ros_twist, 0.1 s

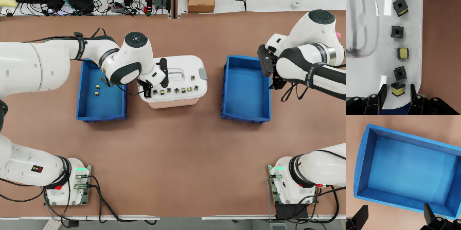R 373 -393 240, 1 0 -100, 99 11 1, 90. L 349 138 176, -1 0 -100, -100 -9 1, 43. Camera -87 23 1040, 35 0 -94, 0 -100 -1

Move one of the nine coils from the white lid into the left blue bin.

right_twist: {linear: {x: 0.000, y: 0.000, z: 0.000}, angular: {x: 0.00, y: 0.00, z: 0.00}}
right_gripper: {position: 0.090}
left_twist: {linear: {x: 0.000, y: 0.000, z: 0.000}, angular: {x: 0.00, y: -0.01, z: -0.06}}
left_gripper: {position: 0.003}
